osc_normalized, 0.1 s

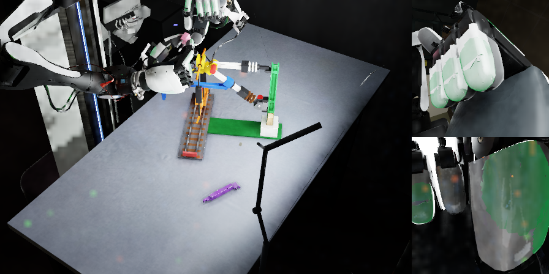R 367 -24 362, 7 60 80, -100 3 6, 13, tips 34 91 71, 35 53 75, 22 75 8, 38 73 -4, 53 71 -16. L 372 -2 373, -11 -92 -39, 1 -39 92, 45, tips 25 -108 80, 26 -38 83, 19 -74 16, 36 -73 4, 52 -73 -7. Camera 999 -866 1044, -40 59 -70, 83 56 0

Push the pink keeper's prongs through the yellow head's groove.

[0.000, 0.000, 0.000, 0.000, 0.000, 0.000, 0.98, 0.000, 0.000, 0.000, 0.000, 0.000, 0.000, 0.000, 0.000, 0.000, 0.000, 0.000, 0.000, 0.000, 0.000, 0.000, -0.003, -0.018, -0.005, 0.000, 0.000, 0.000, -0.08, 0.000, 0.000, 0.000, 0.000, 0.000, 0.000, 0.000, 0.000, 0.000, 0.000, 0.000, 0.000, 0.000, 0.000, 0.000]
